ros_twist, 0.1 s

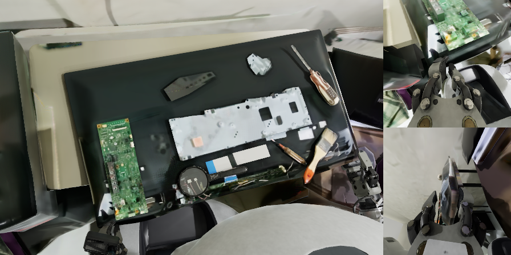R 191 -460 38, 100 7 -3, -3 -5 -100, 50. L 102 220 7, 81 -29 -52, -34 -94 0, 0. Camera 177 179 911, 16 -20 -97, -14 -97 18

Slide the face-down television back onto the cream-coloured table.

right_twist: {linear: {x: 0.004, y: 0.014, z: -0.001}, angular: {x: 0.00, y: 0.00, z: 0.00}}
right_gripper: {position: 0.011}
left_twist: {linear: {x: 0.021, y: 0.018, z: -0.001}, angular: {x: 0.00, y: 0.00, z: 0.00}}
left_gripper: {position: 0.000}
